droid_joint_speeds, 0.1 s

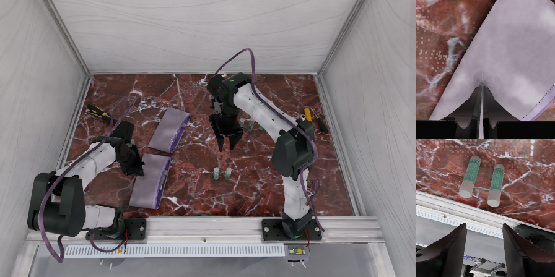R joints 35 116 110 -88 -11 18, 255 -73 156, -15 12 -98, 28 -95 -16, 36. L joints -9 75 39 -40 5 -32, 206 243 37, 22 -12 -97, 36 -91 19, 0. Camera -174 -3 941, 50 -1 -86, 0 -100 1

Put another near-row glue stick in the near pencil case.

[-0.12, 0.08, -0.29, 0.29, -0.12, 0.29, 0.60, -0.01, -0.01, 0.00, 0.01, -0.01, 0.01, 1.00]
